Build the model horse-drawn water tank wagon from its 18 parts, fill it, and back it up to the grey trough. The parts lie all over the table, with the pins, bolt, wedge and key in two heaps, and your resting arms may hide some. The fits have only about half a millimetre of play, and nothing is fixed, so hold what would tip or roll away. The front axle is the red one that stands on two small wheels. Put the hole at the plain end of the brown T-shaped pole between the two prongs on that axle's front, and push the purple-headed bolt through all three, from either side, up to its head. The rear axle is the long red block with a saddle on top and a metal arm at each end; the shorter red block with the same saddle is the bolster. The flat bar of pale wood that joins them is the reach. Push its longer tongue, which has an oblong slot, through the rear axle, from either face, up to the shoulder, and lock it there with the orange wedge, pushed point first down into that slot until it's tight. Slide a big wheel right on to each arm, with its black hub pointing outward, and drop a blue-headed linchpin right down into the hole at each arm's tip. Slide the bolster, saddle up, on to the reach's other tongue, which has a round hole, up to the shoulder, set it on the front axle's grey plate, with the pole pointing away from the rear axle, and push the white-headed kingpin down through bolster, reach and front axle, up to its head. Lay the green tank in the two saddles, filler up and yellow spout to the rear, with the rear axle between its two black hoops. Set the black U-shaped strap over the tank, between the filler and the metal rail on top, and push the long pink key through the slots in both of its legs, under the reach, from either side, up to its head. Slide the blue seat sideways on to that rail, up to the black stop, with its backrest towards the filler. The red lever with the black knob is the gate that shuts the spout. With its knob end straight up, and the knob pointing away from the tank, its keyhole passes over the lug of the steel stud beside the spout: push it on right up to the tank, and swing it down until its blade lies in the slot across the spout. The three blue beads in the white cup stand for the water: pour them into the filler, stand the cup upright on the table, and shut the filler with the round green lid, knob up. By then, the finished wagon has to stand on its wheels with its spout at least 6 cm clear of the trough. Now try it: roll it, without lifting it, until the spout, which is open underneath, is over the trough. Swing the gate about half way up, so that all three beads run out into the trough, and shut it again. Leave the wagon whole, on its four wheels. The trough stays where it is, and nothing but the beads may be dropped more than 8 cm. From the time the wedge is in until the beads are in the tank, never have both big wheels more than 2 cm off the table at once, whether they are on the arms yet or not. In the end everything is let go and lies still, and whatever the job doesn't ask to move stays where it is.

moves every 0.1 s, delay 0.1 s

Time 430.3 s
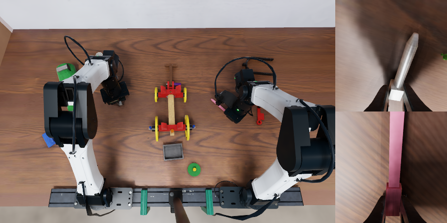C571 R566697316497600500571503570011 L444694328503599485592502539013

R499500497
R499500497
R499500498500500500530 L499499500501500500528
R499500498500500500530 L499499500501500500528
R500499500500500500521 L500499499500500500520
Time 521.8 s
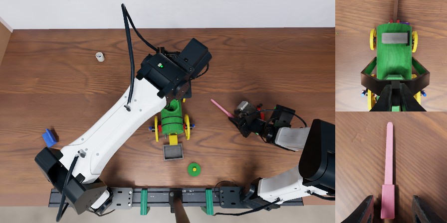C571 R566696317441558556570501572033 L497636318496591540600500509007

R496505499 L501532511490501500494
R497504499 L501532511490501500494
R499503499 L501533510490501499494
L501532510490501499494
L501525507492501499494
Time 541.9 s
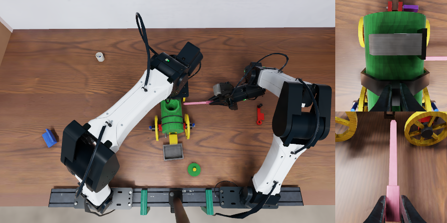C571 R540688330418557493492500600011 L497655323496597526600502508007

R493500492496500503490
R494500492496500503490
R495500493496501503490
R495500493496501503490
R495500493496500503490
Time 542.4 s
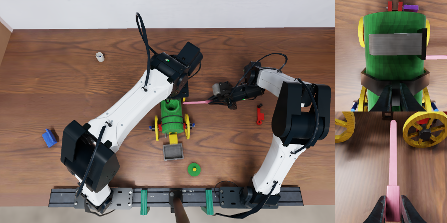C571 R540688330418557493492500600011 L497655323496597526600502508007

R495501493497500502490
R496501494497500501490
R498501495
hold
R499500499
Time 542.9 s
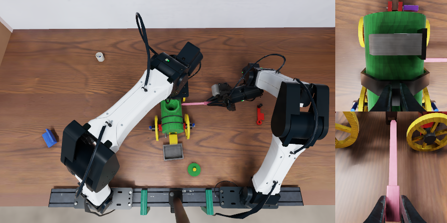C571 R539688328417555492492502600011 L497655323496597526600502508007

R498500499
R497500499
R496499500
R496499501
R496498502
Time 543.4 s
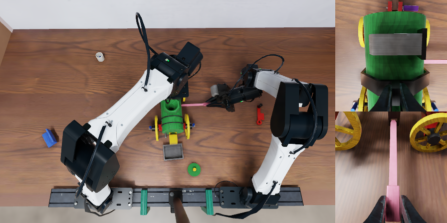C571 R537688327417555490492505600011 L497655323496597526600502508007

R497498502
R498498502
R499497502
R499497502503500500490
R499497503503500500490
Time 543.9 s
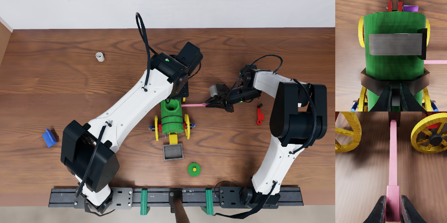C571 R537689327417554491492506600011 L497655323496597526600502508007

R499496502
R500496502
R500496502
R501498502
R501498502
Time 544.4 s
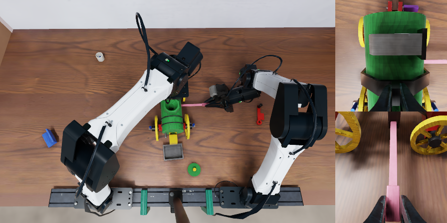C571 R536688327417555491492504600011 L497655323496597526600502508007

R501498502
R501498502
R501498502
R500499502
R500499501
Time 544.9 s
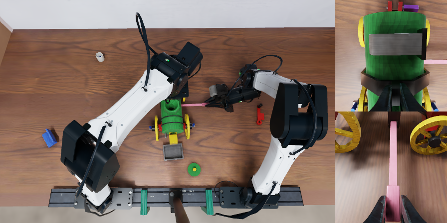C571 R536688327417555491492504600011 L497655323496597526600502508007

hold
hold
hold
hold
hold
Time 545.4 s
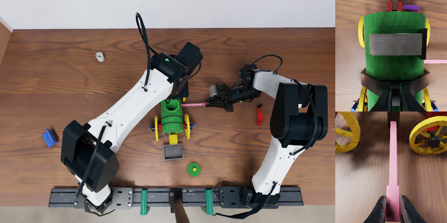C571 R536688327417555491492504600011 L497655323496597526600502508007

hold
hold
hold
hold
hold
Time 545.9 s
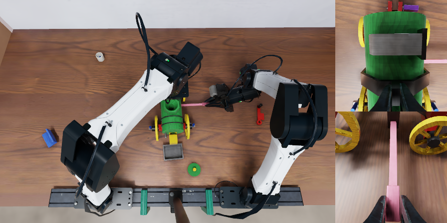C571 R537688327417555491492503600011 L497655323496597526600502508007

hold
hold
hold
hold
hold
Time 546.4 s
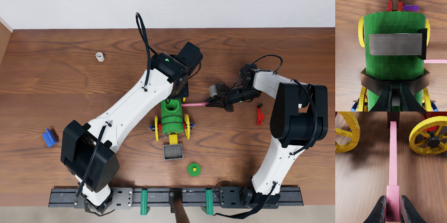C571 R537688327417555491492503600011 L497655323496597526600502508007

hold
hold
hold
hold
hold
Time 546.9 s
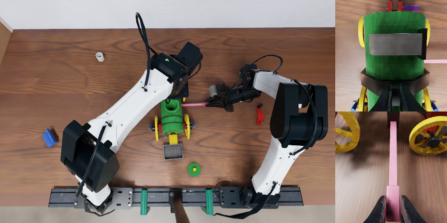C571 R537688327417555492492504600011 L497655323496597526600502508007

hold
hold
hold
hold
hold
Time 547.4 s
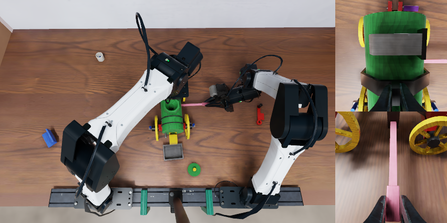C571 R537688327417555492492504600011 L497655323496597526600502508007

hold
hold
hold
hold
hold
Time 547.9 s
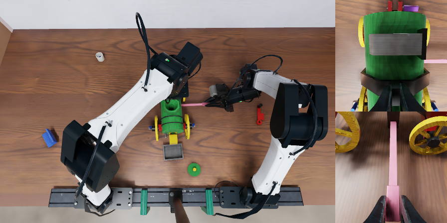C571 R536688327417555492492504600011 L497655323496597526600502508007

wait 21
R498500500
R497500500
R495500500
R493499500
R490499500500499500490
R487498500
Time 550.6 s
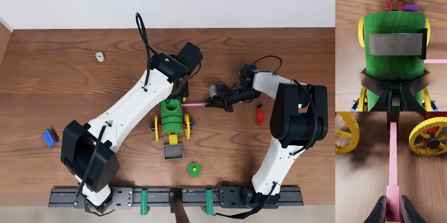C571 R536688327417554492492503600011 L497655323496597526600502508007

R484498500
R483498499
R483498498
R483498498
R482498498
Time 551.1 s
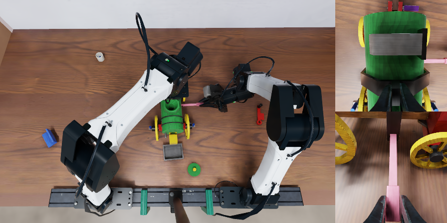C571 R530688327416554492491502600011 L497655323496597526600502508007

R482498498
R482498499
R482498498
R482498499
R481498498
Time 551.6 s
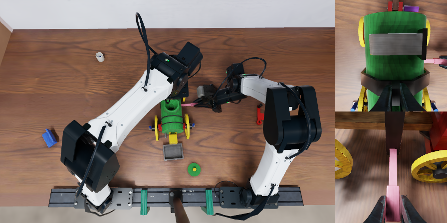C571 R524688327416554492492502600011 L497655323496596526600502508007

R483499498
R484499498
R487499499
R489499499
R490499499
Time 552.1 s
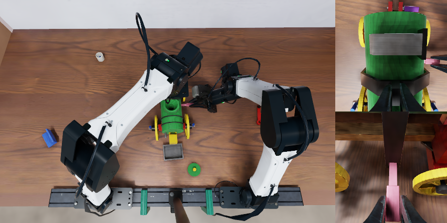C571 R520688327417554492493503600011 L497655323496596526600502508007

R490499499
R489499499
R489499499
R488499499
R488499499
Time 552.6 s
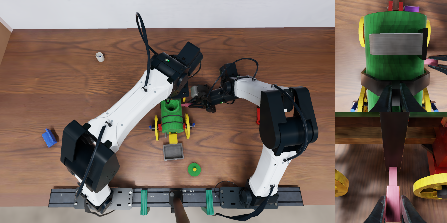C571 R519688326416554492493504600011 L497655323496596526600502508007

R488499499
R488499499
R487499499
R487499499
R488499498
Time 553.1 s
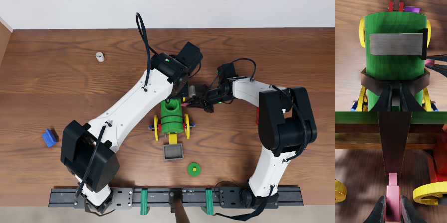C571 R517688327416554493493503600011 L497655323496596526600502508007

R489499498
R490499498
R490499498
R491499498
R491499499
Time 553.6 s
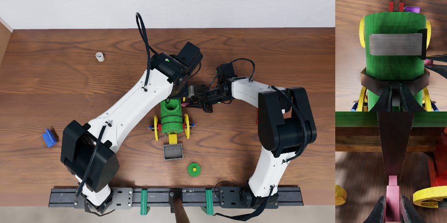C571 R516688326417555493493503600011 L496655324496596526600502507007

R492500499
R494499499
R495500499
hold
hold
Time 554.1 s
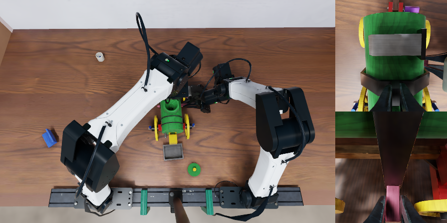C571 R514688326417555492493503600011 L497655323496596526600502507007

hold
R501500501501500501514
R501500501501500501514
R501500501501500500511
R507505504501501496500
R510507505501502495500
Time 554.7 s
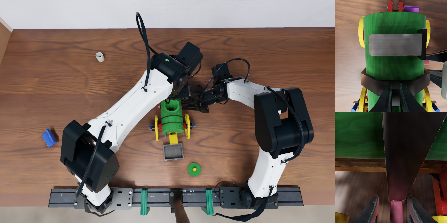C571 R511686325415551490490503599024 L497655323496597526600502507007

R509507505502502495500
R507507505502502495500
R507506503501502496500
R505504502500501497500
R503503501
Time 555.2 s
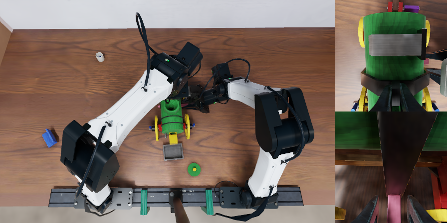C571 R513687326416554491491502600024 L497655323496597526600502507007

R502498501
R502494501499501500500
R505487501
R506481502
R511475504
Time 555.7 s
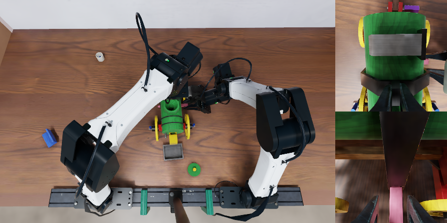C571 R515686325417555490492506600024 L497655323496597526600502507007

R516474506503500501500
R515479505504500501500
R511483505505499501500
R504488502504498501500
R501492502503498501500
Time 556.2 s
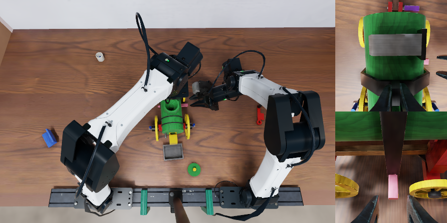C571 R520680326417556492494505600024 L497655323496597526600502507007

R499493502
R499494502
R499495501
R499495501
R499495501
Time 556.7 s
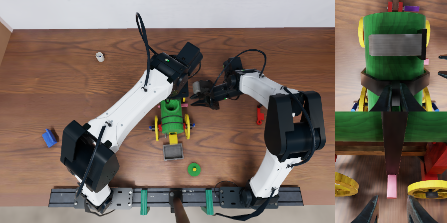C571 R521679326418556492492503600024 L497655323496597526600502507007

R499496501
R499496500
R499498500
hold
hold
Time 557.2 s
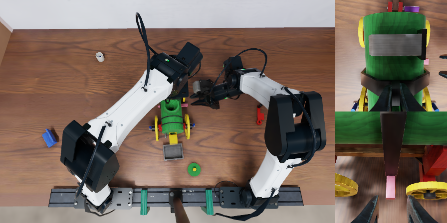C571 R521679327418556492492503600024 L497655323496597526600502508007

hold
hold
hold
hold
hold
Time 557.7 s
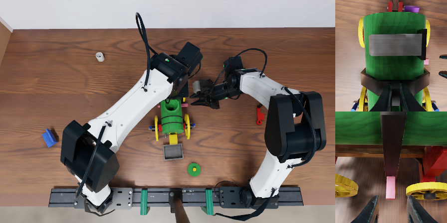C571 R520678327417556492492503600024 L497655323496597526600502508007

hold
hold
hold
hold
hold
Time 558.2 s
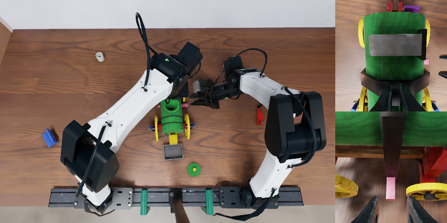C571 R520678327417555492492503600024 L497655323496597526600502508007

hold
hold
hold
hold
hold
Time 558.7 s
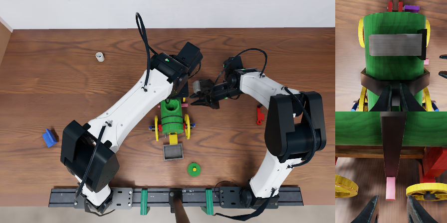C571 R520678327417555492492503600024 L497655323496597526600502508007

hold
hold
hold
hold
hold
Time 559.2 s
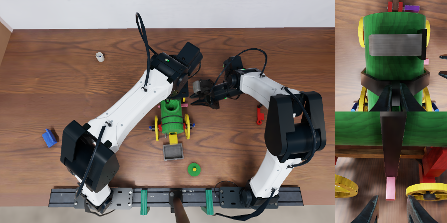C571 R520678327417555492492503600024 L497655323496597526600502508007

hold
hold
hold
hold
hold
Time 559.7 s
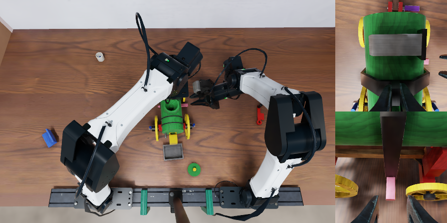C571 R520678327417555492492503600024 L497655323496597526600502508007

hold
hold
hold
hold
hold
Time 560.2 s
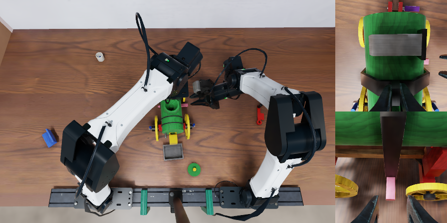C571 R520678327417555492492503600024 L497655323496597526600502508007

hold
hold
hold
hold
hold
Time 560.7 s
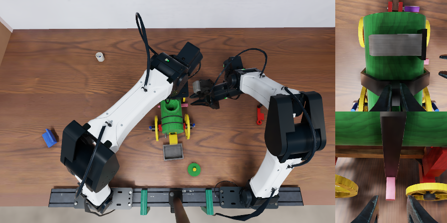C571 R520678327417555492492503600024 L497655323496597526600502508007

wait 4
L500501500500500500532
L500501500500500500532
L499498503501500500520
L497497504
L498497504503499502500
L498497503
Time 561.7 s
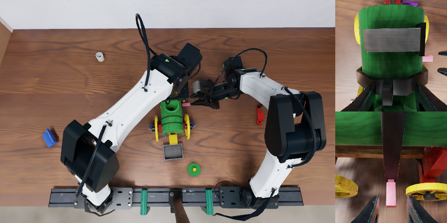C571 R520678327417555492492503600024 L497656322498597524600500507037

L497497504
L498497504
L498497503
L498497503
L499493502
L500489501
L501481500
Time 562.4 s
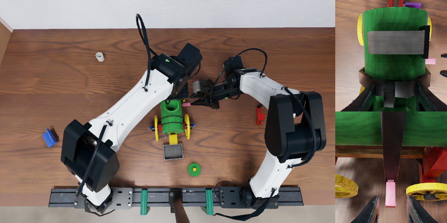C571 R520678327417555492492503600024 L497656323496597524600502508037

L502472500
L504468501503501498500
L506468502504501497500
L505476502503501497500
L505483503503501498500
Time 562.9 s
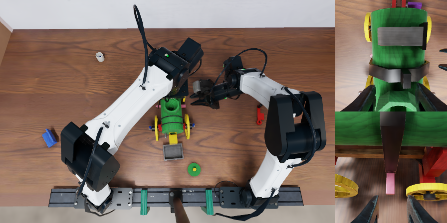C571 R520678327417555492492503600024 L496650321495597523600503508037

L505487502503501498500
L505488502503501498500
L504488502502501498500
L504488502502501498500
L504491501502501498500
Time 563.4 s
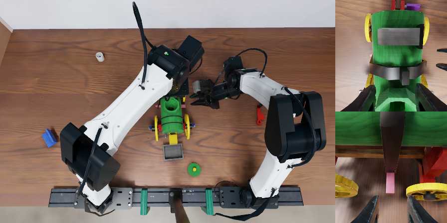C571 R520678327417555492492503600024 L496648322496597524600502508037

L503495500
L501497499
L501497500
L501497500
L500497500
L500497500
L500498500
L500498500
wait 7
L491495494498507498463
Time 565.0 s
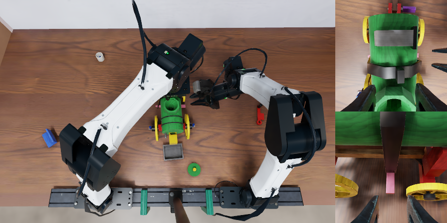C571 R520678327417555492492503600024 L497647322497597525600502507037

L482492487496514496463
L478494483495520494487
L477500485495523493500
L482508487496526492500
L485513487496527492500
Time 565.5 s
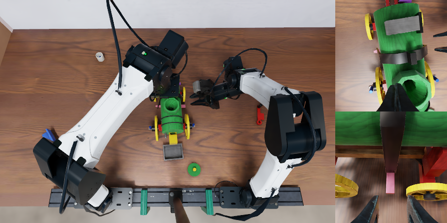C571 R520678327417555492492503600024 L490643319509597522599494487000

L487514487497528491500
L489514488499528490500
L490515489501528490500
L490515489502528490500
L491516490504527489500
